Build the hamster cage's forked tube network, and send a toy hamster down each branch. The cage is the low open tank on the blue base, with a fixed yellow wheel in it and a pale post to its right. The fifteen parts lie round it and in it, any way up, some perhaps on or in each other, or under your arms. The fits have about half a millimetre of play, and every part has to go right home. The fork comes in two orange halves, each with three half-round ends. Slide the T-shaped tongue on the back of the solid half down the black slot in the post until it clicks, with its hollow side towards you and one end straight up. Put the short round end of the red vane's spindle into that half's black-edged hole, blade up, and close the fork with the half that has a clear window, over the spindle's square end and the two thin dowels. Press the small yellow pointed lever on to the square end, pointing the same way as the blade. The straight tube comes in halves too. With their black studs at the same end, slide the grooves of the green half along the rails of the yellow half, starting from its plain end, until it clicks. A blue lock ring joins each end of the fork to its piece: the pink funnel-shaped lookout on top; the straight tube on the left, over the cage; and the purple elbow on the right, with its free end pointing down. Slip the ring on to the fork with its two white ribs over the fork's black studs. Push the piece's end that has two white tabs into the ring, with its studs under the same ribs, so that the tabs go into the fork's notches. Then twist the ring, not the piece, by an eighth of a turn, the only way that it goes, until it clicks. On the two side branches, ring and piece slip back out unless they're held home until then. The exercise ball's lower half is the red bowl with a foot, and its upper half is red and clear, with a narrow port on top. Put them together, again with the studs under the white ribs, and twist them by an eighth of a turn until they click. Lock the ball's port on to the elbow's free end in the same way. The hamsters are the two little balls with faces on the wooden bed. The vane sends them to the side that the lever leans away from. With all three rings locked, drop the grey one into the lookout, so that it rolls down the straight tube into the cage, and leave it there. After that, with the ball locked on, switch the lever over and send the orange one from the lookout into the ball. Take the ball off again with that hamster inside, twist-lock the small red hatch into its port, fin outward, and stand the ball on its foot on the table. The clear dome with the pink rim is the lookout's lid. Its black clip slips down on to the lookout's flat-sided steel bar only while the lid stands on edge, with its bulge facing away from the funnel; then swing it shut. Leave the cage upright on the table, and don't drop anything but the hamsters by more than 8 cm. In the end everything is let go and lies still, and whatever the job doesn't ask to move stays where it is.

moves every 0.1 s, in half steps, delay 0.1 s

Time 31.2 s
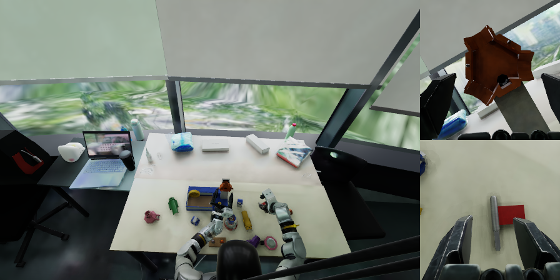C545 R574746369477582553590498543032e583702303 L523715374526458587587550498078e479723303

R501528518
R503522512
R504520510
R500518508
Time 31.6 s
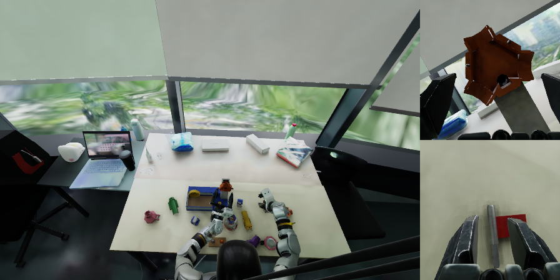C545 R573750372478582553591498541026e579703306 L523715374526458587587550498078e479723303

R500518508
R500516508
R498516508
R498516506
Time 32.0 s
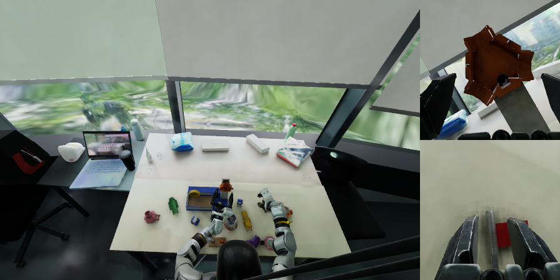C545 R573752374478581554591498541026e576703308 L523715374526458587587550498078e479723303

R500514504
R504510500498500496475
R504508498498498496475
R502506498498498496489
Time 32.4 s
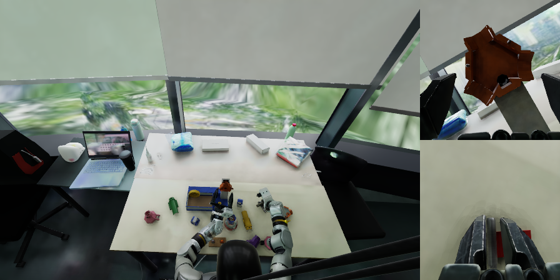C545 R573754375478581554591498541010e573702310 L523715374526458587587550498078e479723303

R502506498498498496493
R500506496498498496493
R500504496498498496493
R500504496
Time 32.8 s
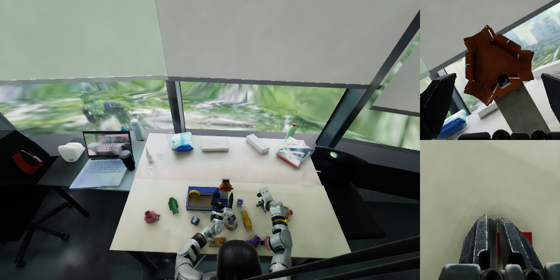C545 R572754375478581554591498541008e573702310 L523715374526458587587550498078e479723303

R504506496
R504506496
R504506496
R504504496
R504506496
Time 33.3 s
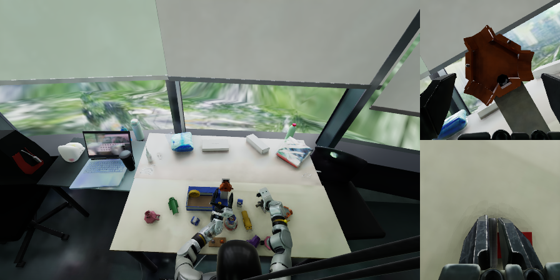C545 R572754375477581554591498542008e573702310 L523715374526458587587550498078e479723303

R504506496
R506506496
R506506496
R506506496
R506506496
R504506496
R506506496
R506504496
R506504498
R504506496
R504506496
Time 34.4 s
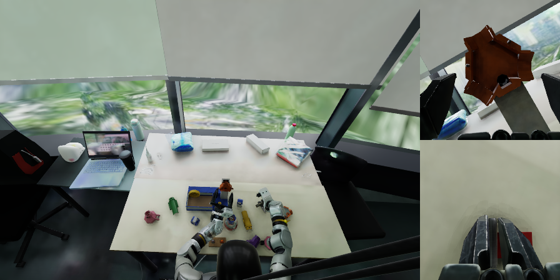C545 R572754375478581554591498541008e573702310 L523715374526458587587550498078e479723303

R502504496
R504506496
R504504498
R504504498
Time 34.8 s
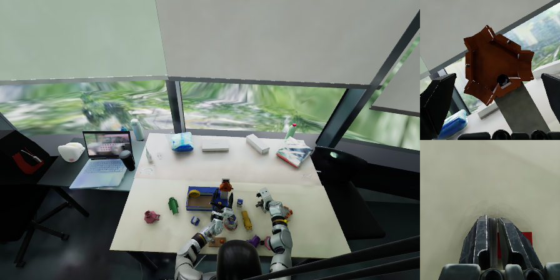C545 R572754375477581554591498542008e573702310 L523715374526458587587550498078e479723303

R504506496
R502506496
R500504496
R502504496
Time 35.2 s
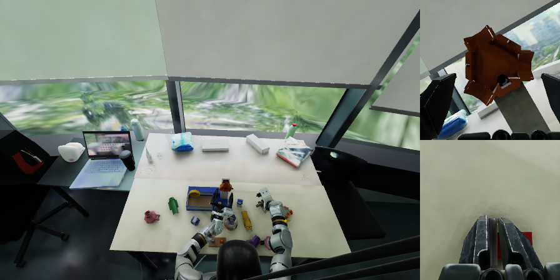C545 R572754375478581554591498542008e573702310 L523715374526458587587550498078e479723303

R502504496
R506506496
R506506498
R506506498500500496518
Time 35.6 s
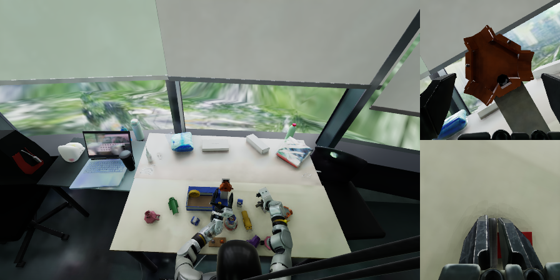C545 R572754375477581553591498542008e573702310 L523715374526458587587550498078e479723303

R504504496498500498518
R500504496498498498513
R504504496
R504504498
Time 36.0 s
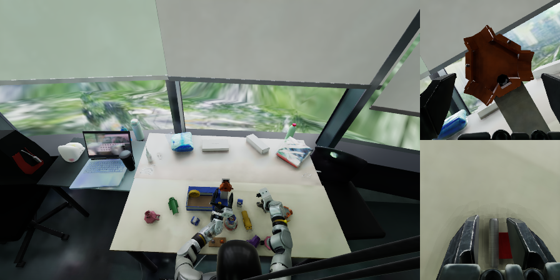C545 R572754375478581554591498542024e573702310 L523715374526458587587550498078e479723303

R504502498
R504502498
R503488488
R509474480
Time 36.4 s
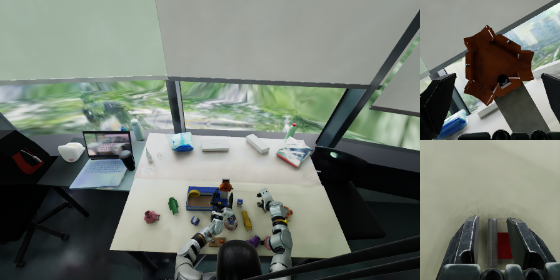C545 R573754375478582553591497541024e574702309 L523715374526458587587550498078e479723303

R506454468500498498519
R502442464500498500519
R497458474500498500511
R489480488
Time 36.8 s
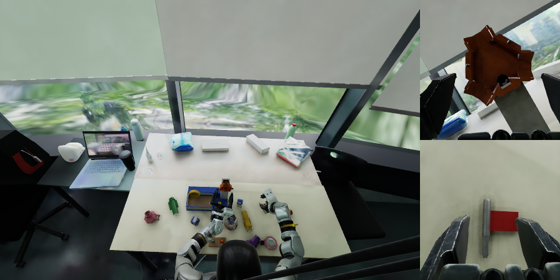C545 R576747369480582553591495542042e582702304 L523715374526458587587550498078e479723303

R494498496
hold
R502502498
R502502498
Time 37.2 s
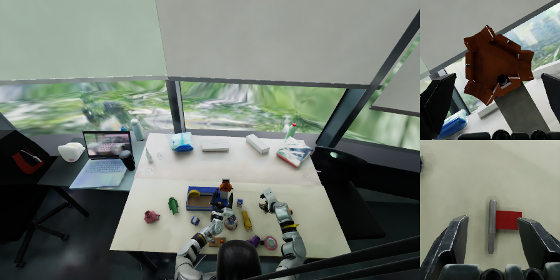C545 R575745369479582553590496543044e583702303 L523715374526458587587550498078e479723303

R502502498
R502502498
R502502498
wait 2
R500512504500510498481
R498524508500518496481
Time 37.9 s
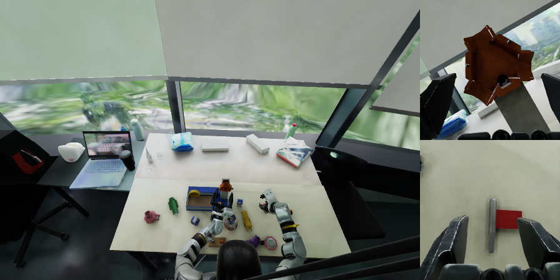C545 R575745369480582553591496542040e583702303 L523715374526458587587550498078e479723303

R497530514500520496490
R499530514500518496500
R502522510500512496500
R501512512
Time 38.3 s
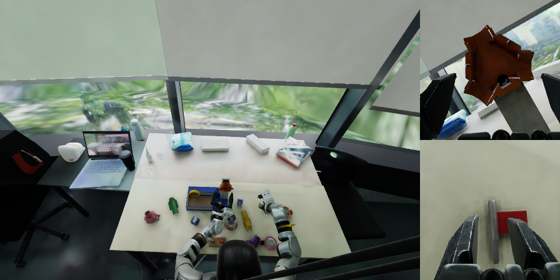C545 R574751370487583554595495532026e580705304 L523715374526458587587550498078e479723303

R499510514
R497512514
R499512512
R498514510
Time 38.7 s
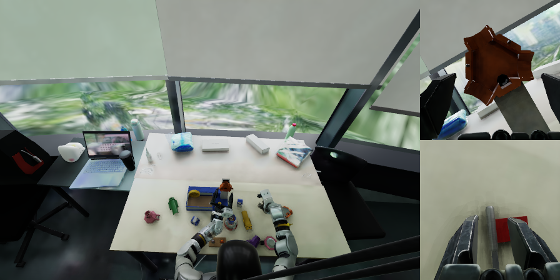C545 R575753372488582555596494529026e578705306 L523715374526458587587550498078e479723303

R497512512
R496514508
R498512500496498496474
R500508496496498496474
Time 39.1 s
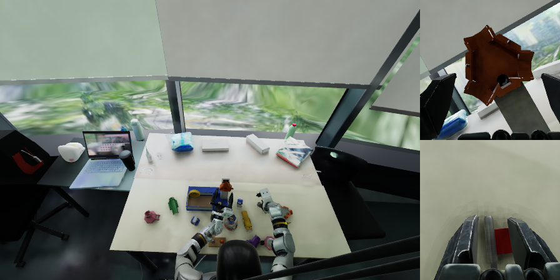C545 R574754374488582557596494529019e575705307 L523715374526458587587550498078e479723303

R498506496496496496488
R498506496498496496493
R498506496498498496493
R498506498498498496493
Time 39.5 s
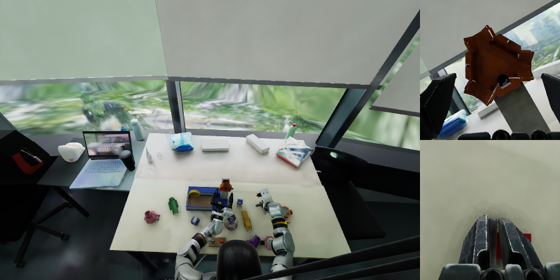C545 R574754374488582556596494529008e575704308 L523715374526458587587550498078e479723303

R498506496
R498506496
R498506496
R498506496
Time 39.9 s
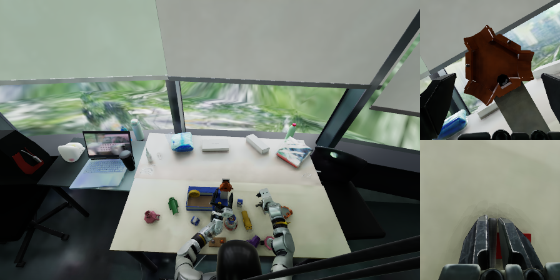C545 R574754374488582556596494529008e575704308 L523715374526458587587550498078e479723303

R498506498
R498506498
R498506496
R498506496
R498506496
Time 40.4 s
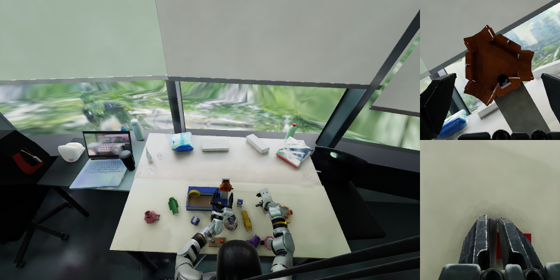C545 R574754374488582556596494529008e575704308 L523715374526458587587550498078e479723303

R498506496
R498506498
R498506498
R498506496
R498506496
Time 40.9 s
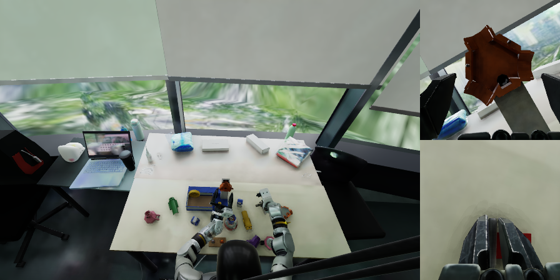C545 R574754374488582556596494529008e575704308 L523715374526458587587550498078e479723303

R498506496
R498506496
R498506496
R498506496
R498506496
R498506496
R498506498
R500506498
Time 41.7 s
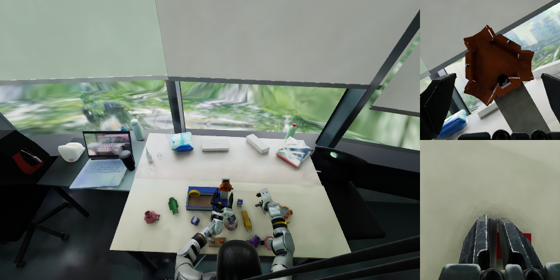C545 R574754374488582556596494529008e575704308 L523715374526458587587550498078e479723303

R500506496
R500506496
R498506496
R500506496
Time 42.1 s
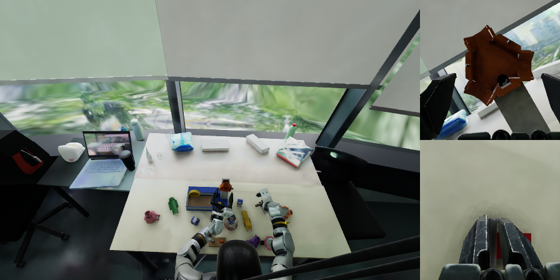C545 R574754374488582556595494529008e575704308 L523715374526458587587550498078e479723303

R500506496498498498518
R500506496498498498518
R500506498498498498513
R500506496
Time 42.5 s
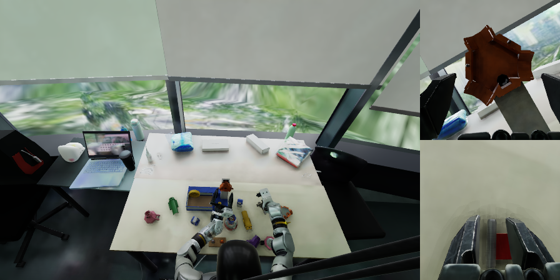C545 R574754374489582556596494529023e575704308 L523715374526458587587550498078e479723303

R500506496
R498506496
R500506496
R501490486
R503474474
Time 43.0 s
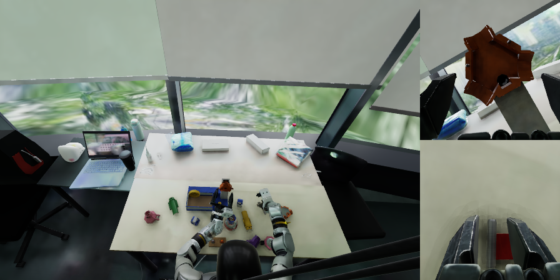C545 R574754374488582556595494529025e576704307 L523715374526458587587550498078e479723303

R501460470
R495450474
R493466486
R492482494
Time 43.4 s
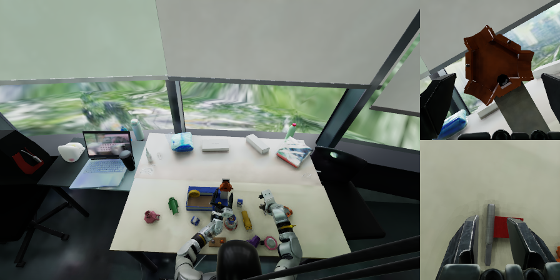C545 R576749369489583554595493530025e581705303 L523715374526458587587550498078e479723303

R494494500
R498496502
hold
hold
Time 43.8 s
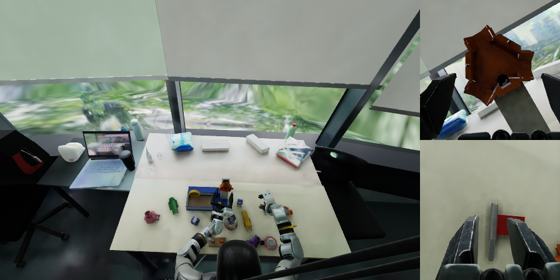C545 R575747368489583554595493530025e582705302 L523715374526458587587550498078e479723303

R506500490512498507519
R513502475523494515519
R511494473533492518510
R505482482537490520500
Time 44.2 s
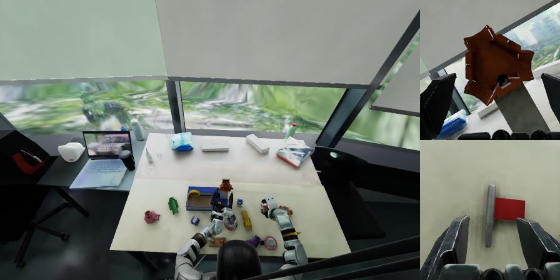C545 R578751363485580558595496531042e586708296 L523715374526458587587550498078e479723303

R498478496529492515500
R502478496527494515500
R504484492525494515500
R507490486523494513500
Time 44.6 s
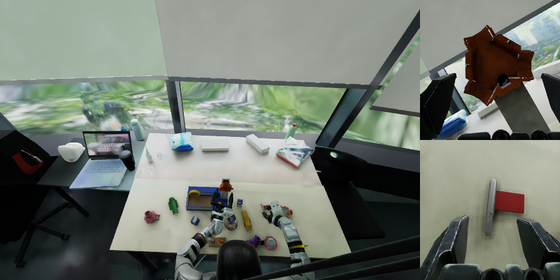C545 R579750360476568569594500534043e590712286 L523715374526458587587550498078e479723303

R506486492521496511500
R506486494518496509500
R508488492516496509500
R508492490516496509500
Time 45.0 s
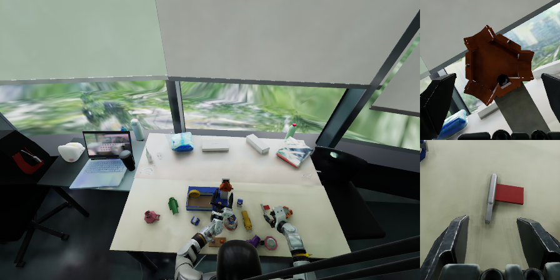C545 R580750358470559574593502536043e591714280 L523715374526458587587550498078e479723303

R509496488514498509500
R508494494510500508500
R504494498506500504500
hold
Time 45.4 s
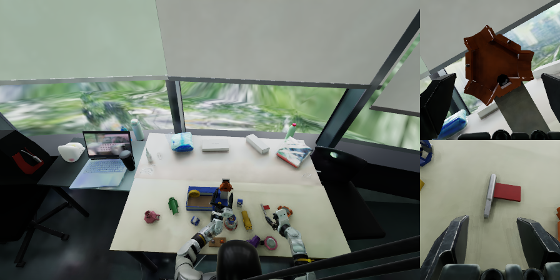C545 R581749356466553578593503538043e591715277 L523715374526458587587550498078e479723303

hold
hold
R496506502502514500479
R490510506504528498479
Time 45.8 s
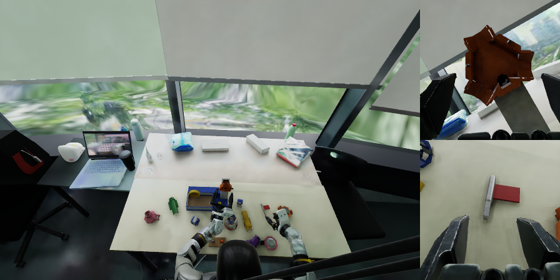C545 R581749356467552579593503537039e590716277 L523715374526458587587550498078e479723303

R484512509506536496489
R486510509506538494500
R489510513504532494500
R493512516504524494500
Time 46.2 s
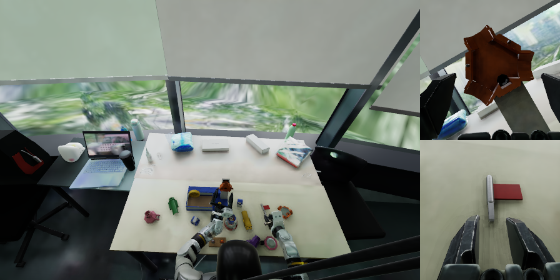C545 R578752358485550585599501517023e587720275 L523715374526458587587550498078e479723303

R497510512502514496500
R497512512500506496500
R499510514
R497510516
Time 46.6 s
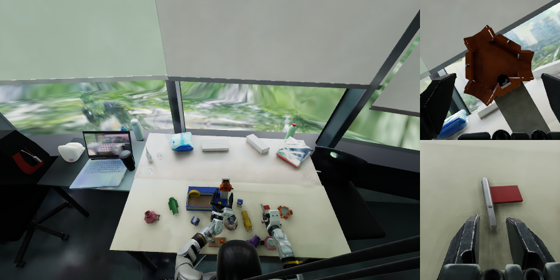C545 R578753360493550587600500508023e584723276 L523715374526458587587550498078e479723303

R497510512
R494512510
R492514510
R492512506498498498477
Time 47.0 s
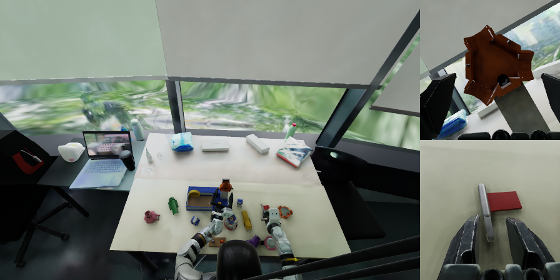C545 R578754363494549587600500507023e583723279 L523715374526458587587550498078e479723303

R494512500496498496477
R492512496496496498490
R492512496496496498495
R492512496496498498495
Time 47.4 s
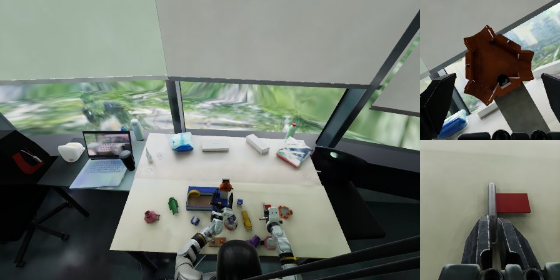C545 R578754364494548588600499507006e582723280 L523715374526458587587550498078e479723303

R492512494496498498495
R492512494
R492512494
R492512494
R492512494
R492512494
R492512494
R492512494
R492512494
R494512494
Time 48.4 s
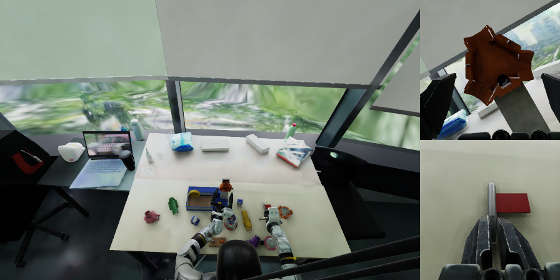C545 R578754364495548588600499507006e582723280 L523715374526458587587550498078e479723303

R496512494
R496510496
R498510496
R496480494 L475500489488502499500
R496450494 L451500478474506497500
R498444496 L455492478474506495500
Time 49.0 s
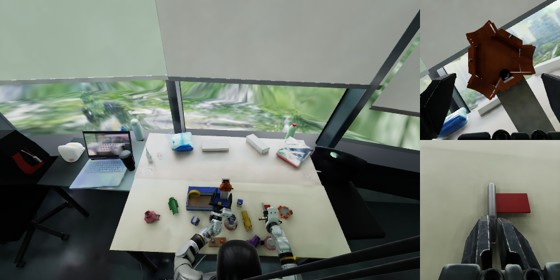C545 R577753363494550586600498509006e583723280 L519717373527462588586551496078e476723301

R490432500514490497495 L457486474472508491500
R476432497524478493495 L447490471466508492500
R478444499524480495495 L455492478472506491500
R472446501526478493495 L459488476471508489500
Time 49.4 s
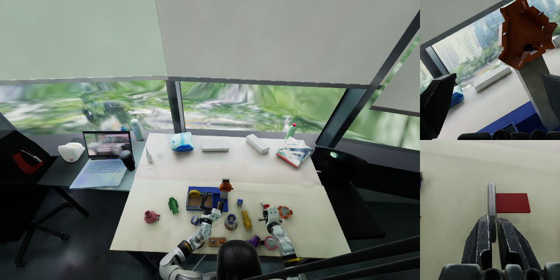C545 R574746361488548587599496516006e586721277 L509717369530479593586547483078e462722293

R468446498528474491495 L445492473466508492500
R476454499524480491495 L451494478474504495500
R474452499526478491495 L457490476472506491500
R468450496528474491495 L445494473466508492500
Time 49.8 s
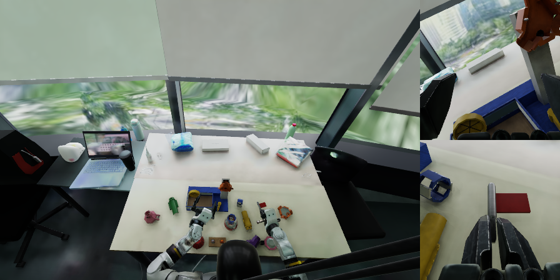C545 R569741359477539589595491528006e587720275 L501717364533495594587540472078e453716287

R476456497524478493495 L451494478474504493500
R472454495526478493495 L455488478474506491500e468462465
R468450494528474491495 L443492473468506492500
R476458495524480491495 L449490480474504495500
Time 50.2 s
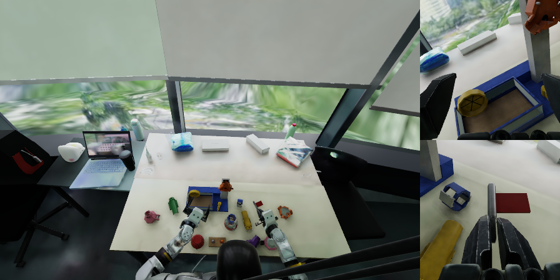C545 R563736358466530589590484540006e588720273 L492718359536513592587531462078e446709281

R474456495524478491495 L453482480474506491500
R467454490528472491495 L443488475468506492500
R474460491524478491495 L449490480476504495500
R474458491524478491495 L449478486478504491500
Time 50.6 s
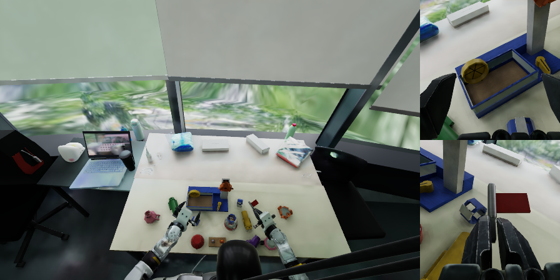C545 R557731356454522586582474551006e588719272 L482720353540532586586519453078e441697274

R469456489526474491495 L437480481472506491500
R476460493522480493495 L445484487478502495500
R476458493524478493495 L444474495482500491500
R469456489526474491495 L436478491477500487500
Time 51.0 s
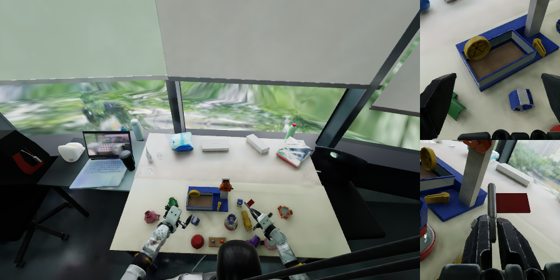C545 R552727354444515581574466558006e589719272 L474719349545544578585507447078e440689270

R476460491524478491495 L436488493480496491500
R471460489524478491495 L448488508491490478466
R467454488526474491495 L455494520496486468466
R459448486531468488495 L467506528494488458479
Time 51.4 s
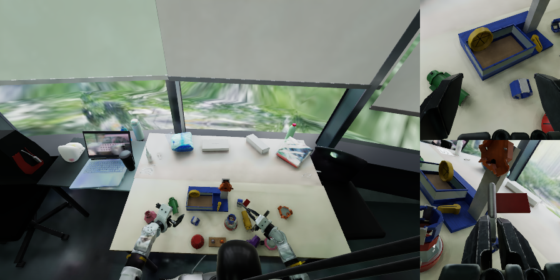C545 R547722351433509574564456563006e589718274 L466718348549547574585493448057e440688270

R459448484531466488495 L487516529492492456495
R457450482531466488495 L515522527488502457500
R457452480532466490495 L533526524484508457500
R473466487522478493495 L551524522482516461500
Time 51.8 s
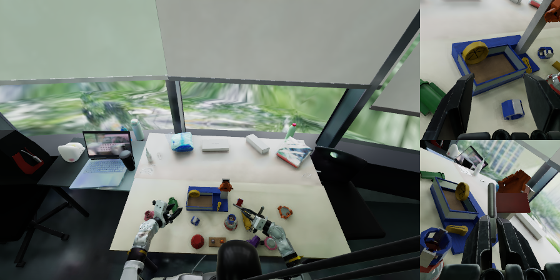C545 R539715349419503559546441566006e589718278 L468718354560533573580469448044e440693276

R490478494512490497495 L559526517480520465500
R500486498506498500495 L541518510485514479500
R504484500506498502495 L538512508487516485500
R504484500506498502495 L551502510489520484500
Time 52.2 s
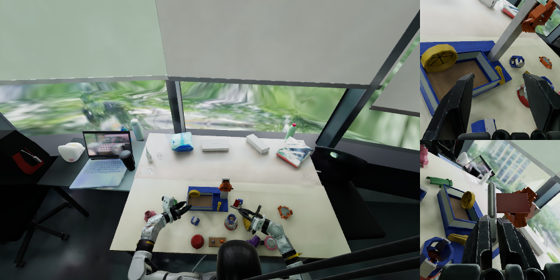C545 R536713347416503554540437566006e588717280 L479720358574525562565450443044e443700285

R504484502506500502495 L553496514491518484500
R504482502506500502495 L552496508491520486500
R504482502506500502495 L558490507491522486500
R504482502506500502495 L558488507491522488500
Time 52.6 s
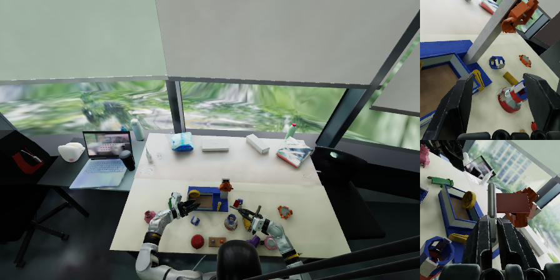C545 R536714347415503553540437567006e588717280 L491719359584519550551442437044e447703292

R504482502506500502495 L560486503492524492500
R504482502506500502495 L562482499492526492500
R502484502506500502495 L564480497492526492500
R502488502 L562480495492526496500
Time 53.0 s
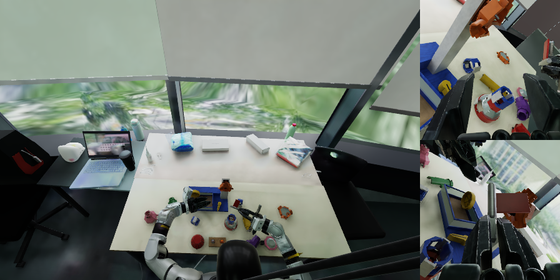C545 R536713347415502553539436566006e588717281 L504715359593515534535437431044e453703301

R502492502 L564476491494528498500
R502494502 L562474491494528500500
R502496502 L556476489494524502500
R502496502 L545478488494520504500
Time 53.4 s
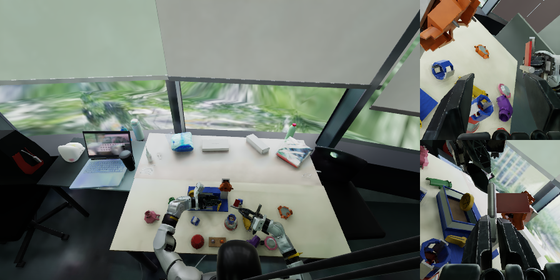C545 R536712347415502553539435565006e588717281 L517710357598515515521434428044e459701309

R502496502 L535480488496518504500
R502496502 L528482493496514502500
R502496502 L522486495498510502500
R502496502 L518486495498508502500
